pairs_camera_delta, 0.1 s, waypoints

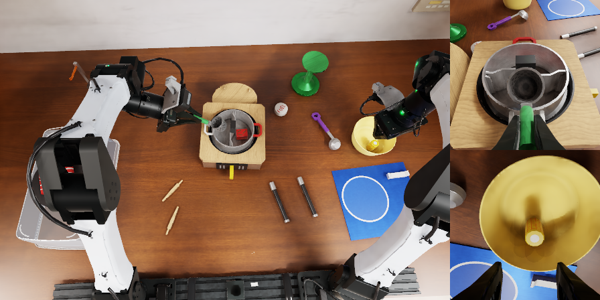R 425 -46 762, -1 36 93, 94 -31 13, 41. L -73 -81 723, 89 20 41, -5 93 -36, 11. Camera 796, 0 -36 -93

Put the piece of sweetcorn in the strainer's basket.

R: position x=+6 y=+7 z=+13 rotation rx=-0.4 ry=+0.3 rz=+1.0 grip=+1 | L: position x=+0 y=+0 z=+0 rotation rx=+0.8 ry=-0.1 rz=-0.1 grip=-11
